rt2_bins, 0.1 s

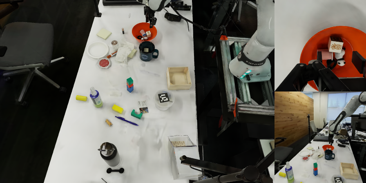R 546 -343 108, 1 -1 -100, -50 86 -2, 57. Camera 520 697 1056, 5 -47 -88, -99 -11 1

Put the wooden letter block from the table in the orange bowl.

0 128 128 133 128 128 127 0
